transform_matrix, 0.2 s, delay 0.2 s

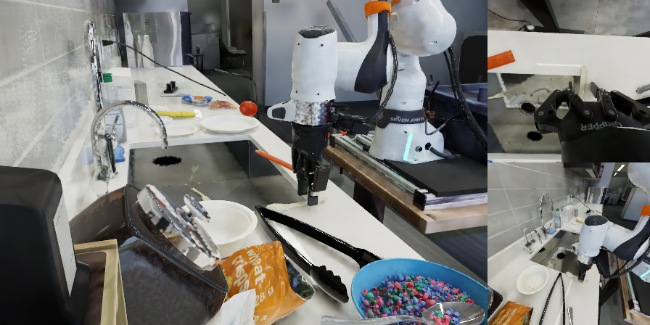R 344 218 192, -2 -1 -100, -7 100 -1, 49. Camera 639 931 553, -20 -92 -35, -98 21 0
matrix: -0.997 -0.070 -0.018 0.344 -0.070 0.997 -0.011 0.218 0.019 -0.010 -1.000 0.192; gripper: 0.049

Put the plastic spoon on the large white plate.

matrix: -0.997 -0.071 -0.003 0.346 -0.071 0.997 0.007 0.224 0.002 0.007 -1.000 0.187; gripper: 0.050
